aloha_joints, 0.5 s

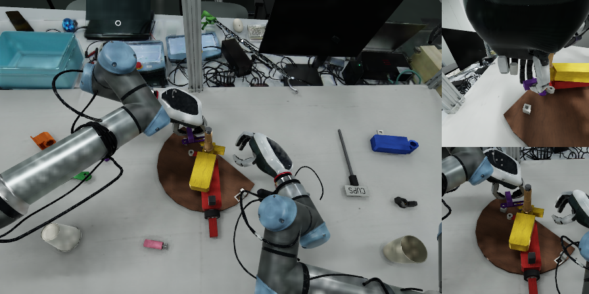R joints 24 -57 98 -223 -38 -53, 588 -145 127, 27 88 -39, 96 -28 4, 34, tips -29 111 191, -30 160 192, -52 159 185, -19 106 114, -62 116 85. L joints -51 -157 -48 8 136 127, 674 16 107, -51 -8 -86, -20 98 3, 17, tips -65 -110 173, -62 -149 175, -84 -159 173, -37 -102 119, -79 -117 77. Camera 186 -29 844, 50 -7 -86, -6 -100 5
[-0.885, -2.744, -0.843, 0.136, 2.366, 2.221, 0.16, -0.065, -0.110, 0.173, -0.062, -0.149, 0.175, -0.084, -0.159, 0.173, -0.037, -0.102, 0.119, -0.079, -0.117, 0.077, 0.413, -0.993, 1.702, -3.886, -0.667, -0.919, 0.33, -0.029, 0.111, 0.191, -0.030, 0.160, 0.192, -0.052, 0.159, 0.185, -0.019, 0.106, 0.114, -0.062, 0.116, 0.085]

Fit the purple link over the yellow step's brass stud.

[-0.882, -2.744, -0.834, 0.126, 2.363, 2.222, 0.00, -0.065, -0.110, 0.173, -0.062, -0.149, 0.175, -0.084, -0.159, 0.173, -0.037, -0.102, 0.119, -0.079, -0.117, 0.077, 0.413, -0.993, 1.702, -3.886, -0.667, -0.919, 0.38, -0.029, 0.111, 0.190, -0.030, 0.159, 0.192, -0.052, 0.159, 0.185, -0.018, 0.106, 0.114, -0.062, 0.116, 0.085]
